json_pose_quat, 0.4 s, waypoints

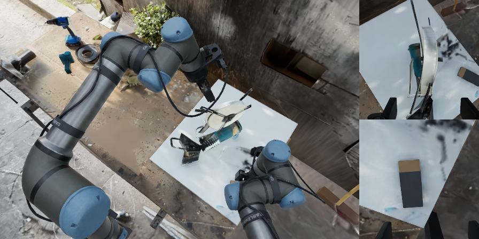R 455 -147 204, -7 -4 -100, 31 -95 1, 87. L 579 154 493, 23 -31 -92, -65 -75 9, 76. Camera 85 -30 1200, 42 26 -87, 53 -85 0
{"right": {"position": [0.455, -0.147, 0.204], "rotation": [0.013, 0.987, 0.158, -0.039], "gripper": 0.087}, "left": {"position": [0.579, 0.154, 0.493], "rotation": [0.110, 0.921, -0.334, 0.166], "gripper": 0.076}}

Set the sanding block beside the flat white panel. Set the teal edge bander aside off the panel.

{"right": {"position": [0.467, -0.098, 0.167], "rotation": [0.017, 0.980, 0.179, -0.085]}, "left": {"position": [0.589, 0.141, 0.492], "rotation": [0.115, 0.917, -0.346, 0.161], "gripper": 0.074}}
